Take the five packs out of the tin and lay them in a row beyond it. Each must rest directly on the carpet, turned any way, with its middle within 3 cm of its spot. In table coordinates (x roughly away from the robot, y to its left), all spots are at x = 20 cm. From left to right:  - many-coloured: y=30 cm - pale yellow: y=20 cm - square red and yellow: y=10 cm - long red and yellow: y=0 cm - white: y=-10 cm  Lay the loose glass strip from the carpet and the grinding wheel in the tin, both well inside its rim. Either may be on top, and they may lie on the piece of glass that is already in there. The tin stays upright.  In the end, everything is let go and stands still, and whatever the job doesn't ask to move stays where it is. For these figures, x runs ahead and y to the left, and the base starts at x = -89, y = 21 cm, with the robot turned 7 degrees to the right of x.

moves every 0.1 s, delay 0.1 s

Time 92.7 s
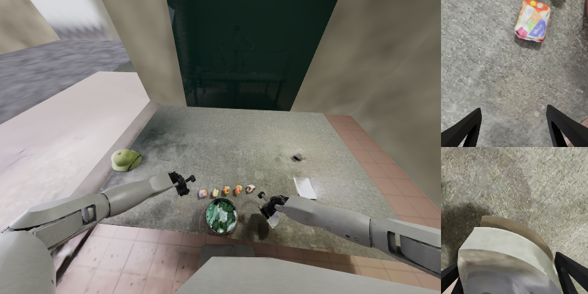C551 R579736304492599509578501563086e646612244 L436724333512599506551499414066e383603258 E500551

R496493510
R495493510
R497495508
R498496506
R499498503
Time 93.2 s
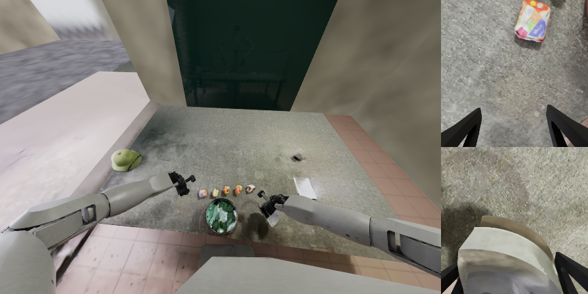C551 R579735306491599510578501562086e646612244 L436724333512599506551499414066e383603258 E500551

hold
hold
R489499500
R479498500
R466498498
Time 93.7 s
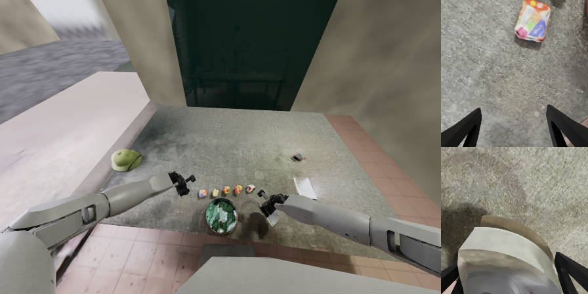C551 R578734308493599511579498562086e644614245 L436724333512599506551499414066e383603258 E500551

R456499496
R466500494
R468500494e487506512
R466499496e485506514
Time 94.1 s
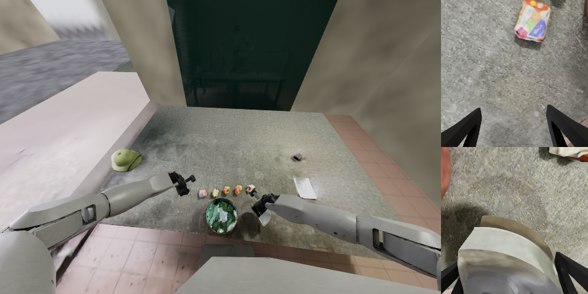C551 R562734306490599510578501562086e639618248 L436724333512599506551499414066e383603258 E500551

R476498504
R472497504
R464498502
R470499498e485505513
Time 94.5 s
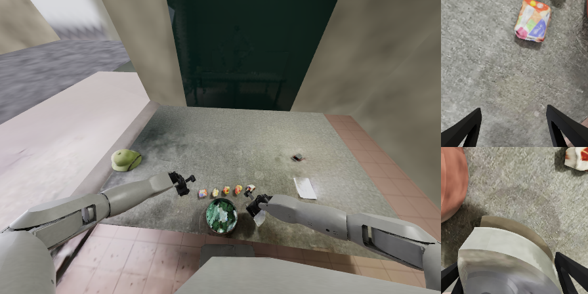C551 R552733307492599511579499562086e633621252 L436724333512599506551499414066e383603258 E500551

R466500494e484505514
R465499499
R473498503
R470498502
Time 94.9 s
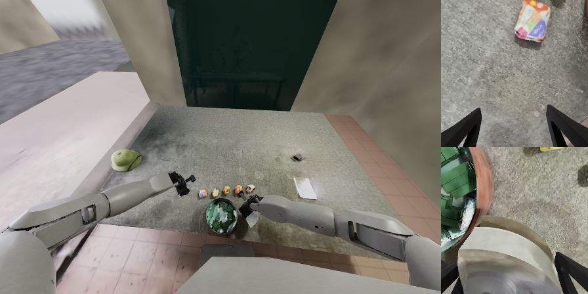C551 R540733307492599511578499562086e626624256 L436724333512599506551499414066e383603258 E500551

R464500497e479507512
R471502495e482504512
R466499498
R464498501
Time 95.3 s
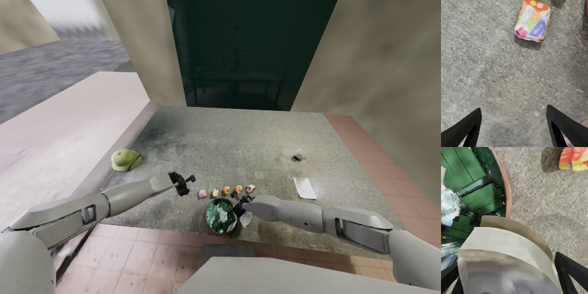C551 R530734304491599509578501562086e620627259 L436724333512599506551499414066e383603258 E500551

R473499502
R466499497
R463501494e475507509
R471502495e479504509
